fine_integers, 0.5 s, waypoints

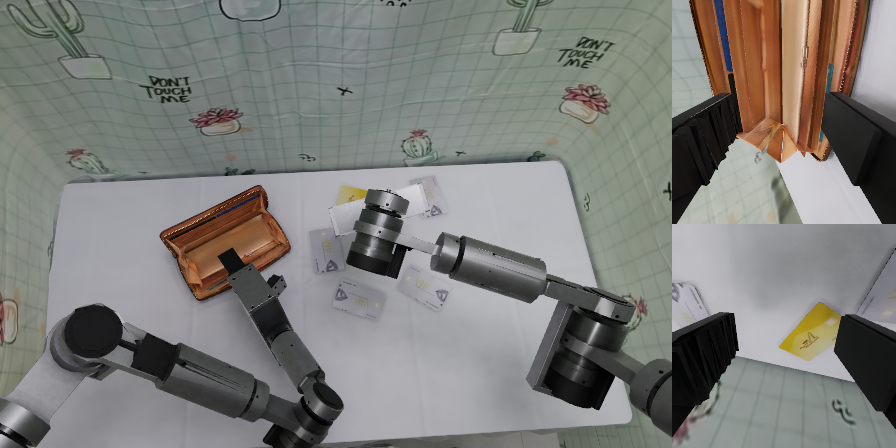R 528 -70 62, 36 -4 -93, -19 98 -12, 70. L 433 171 68, 74 49 -46, -42 -20 -89, 60. Camera 190 14 832, 39 -2 -92, -5 -100 0
52805,-7047,6217,-2940,27665,-1153,6987,43336,17132,6844,-18129,10558,-5723,6047

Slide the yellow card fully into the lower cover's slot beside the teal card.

54788,-2634,6455,1195,24591,-590,7016,43326,17130,6834,-18129,10562,-5723,6012
